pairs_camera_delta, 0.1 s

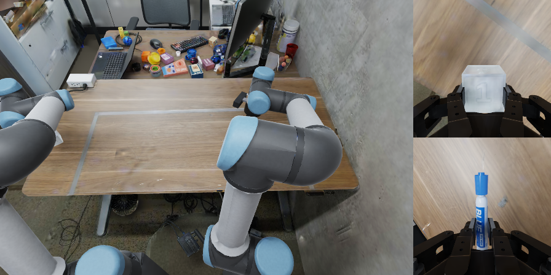R 181 -30 1073, -11 71 70, 47 -58 66, 16. L -696 -10 1058, -1 58 82, 57 67 -47, 44. Camera 985, 2 -57 -82

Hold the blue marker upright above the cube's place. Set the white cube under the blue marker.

R: position x=-3 y=-7 z=-7 rotation rx=+0.2 ry=-0.6 rz=+0.0 grip=-16 | L: position x=+4 y=-3 z=-4 rotation rx=+0.2 ry=-0.1 rz=-0.1 grip=-40
